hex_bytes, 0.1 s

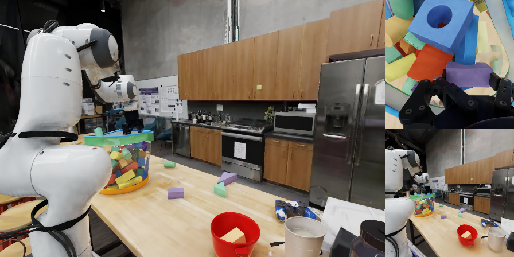R -330 217 1034, 5 99 10, 44 -11 89, 75. Camera 459, -1 16 99, 100 3 0

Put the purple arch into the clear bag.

8018007E8800800800006
